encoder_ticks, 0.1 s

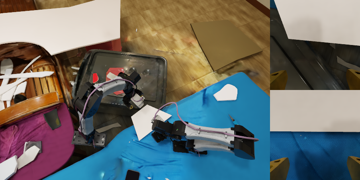R joints 76 62 31 -44 8 32, 71 -123 98, 20 21 -96, 68 -73 -2, 74. L joints -38 108 74 -51 23 93, 246 39 109, -18 -37 -91, -76 64 -11, 75. Camera -141 21 1029, 46 3 -89, 8 -100 1
2914,2755,2398,1552,2145,2415,74,1621,3278,2894,1468,2314,3102,75

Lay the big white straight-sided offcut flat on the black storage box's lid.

2912,2757,2409,1578,2180,2426,75,1607,3300,2912,1459,2338,3171,74
